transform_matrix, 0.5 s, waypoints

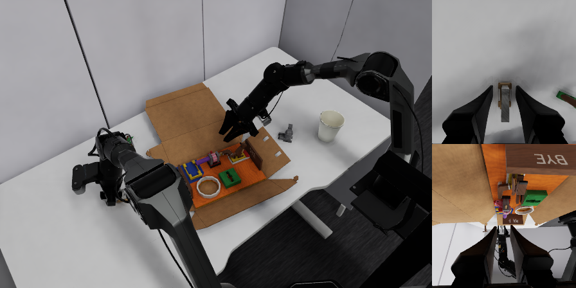R 388 -19 116, 14 69 -71, -98 19 -1, 25. L 467 335 31, 10 20 -97, 90 -44 0, 42. Camera -128 424 879, 51 -40 -76, -62 -79 0
right matrix: -0.127 -0.982 0.140 0.388 -0.697 0.189 0.692 -0.019 -0.706 -0.010 -0.708 0.116; gripper: 0.025
left matrix: 0.426 0.899 0.100 0.467 0.876 -0.438 0.203 0.335 0.226 0.001 -0.974 0.031; gripper: 0.042

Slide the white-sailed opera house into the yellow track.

left matrix: 0.427 0.899 0.100 0.466 0.876 -0.438 0.202 0.336 0.225 0.002 -0.974 0.028; gripper: 0.000
